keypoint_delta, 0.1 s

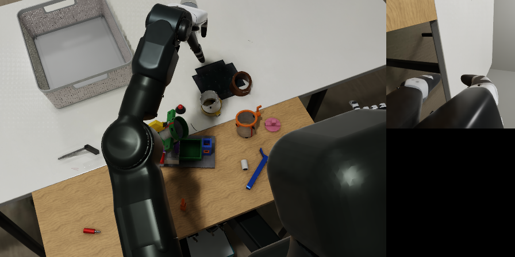R 449 1000 612, -25 49 83, -5 -87 49, 27, tips -21 52 217, -14 94 211, -21 60 145, -42 70 137, -64 81 133. L 21 743 622, 41 91 -5, 5 3 100, 69, tips 22 71 187, 15 157 183, 26 99 132, 45 106 120, 66 117 112. Camera 1107, 0 88 48, 100 0 0

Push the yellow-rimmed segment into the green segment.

R500500500500507496499493504t500501500 L540511516466509516457517502i500499500
